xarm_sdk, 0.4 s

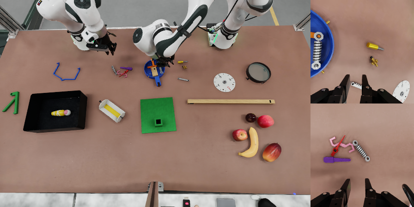R 185 -284 148, -3 2 -100, -12 -99 -2, 30. L 248 112 109, -15 50 -85, -35 78 52, 25. Camera 819 26 939, -33 -2 -94, 0 100 -2
right.set_servo_cartesian([185.0, -284.2, 147.9, -179.0, 2.0, -7.1])
right.set_gripper_position(281)
left.set_servo_cartesian([247.6, 111.7, 108.8, 148.8, 3.0, -157.8])
left.set_gripper_position(234)

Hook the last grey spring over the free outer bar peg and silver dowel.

right.set_servo_cartesian([236.3, -291.8, 92.8, -173.8, 13.4, 23.1])
right.set_gripper_position(286)
left.set_servo_cartesian([278.5, 185.4, 127.1, 167.9, 8.4, -128.4])
left.set_gripper_position(230)
